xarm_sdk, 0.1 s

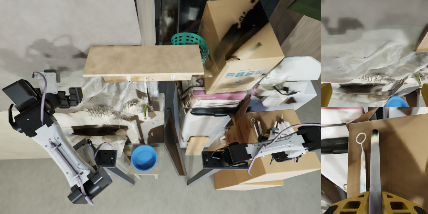R 184 -616 402, 83 2 -56, -1 -100 -5, 11. L 190 361 877, 82 1 -57, 2 -100 1, 94. Camera -179 -14 1461, 46 1 -89, 2 -100 -1
right.set_servo_cartesian([184.3, -616.2, 402.1, -174.8, -55.7, -4.7])
right.set_gripper_position(102)
left.set_servo_cartesian([190.5, 360.7, 877.0, 179.3, -55.3, 1.8])
left.set_gripper_position(850)

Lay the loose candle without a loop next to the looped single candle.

right.set_servo_cartesian([182.5, -625.8, 398.2, -179.1, -55.6, -1.1])
right.set_gripper_position(41)
left.set_servo_cartesian([190.5, 360.7, 877.3, 179.4, -55.3, 1.7])
